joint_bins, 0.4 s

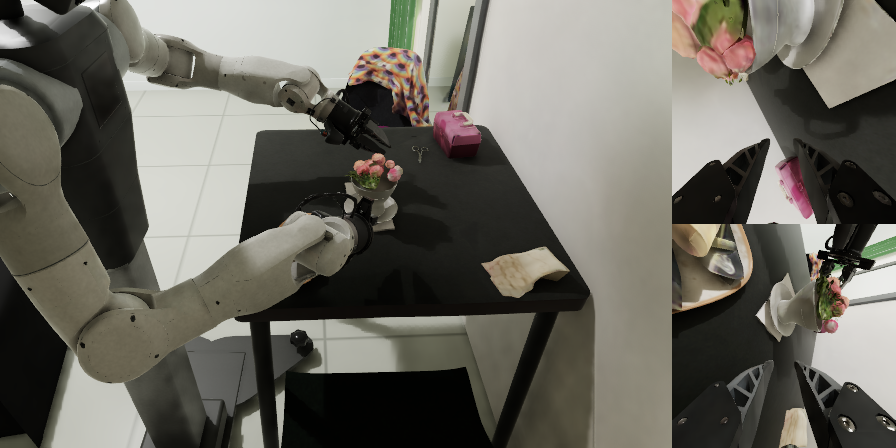R joints -72 -75 60 -90 -59 -23 40, 494 59 80, 48 72 -50, 38 34 86, 30. L joints 79 -30 -69 -85 51 -19 -15, 552 357 105, 80 -27 -53, -37 47 -80, 31. Camera 372 -695 721, 4 77 -63, 100 -5 1

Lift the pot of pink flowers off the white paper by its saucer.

153 126 107 153 108 95 112 91 95 123 153 186 173 48 188 92
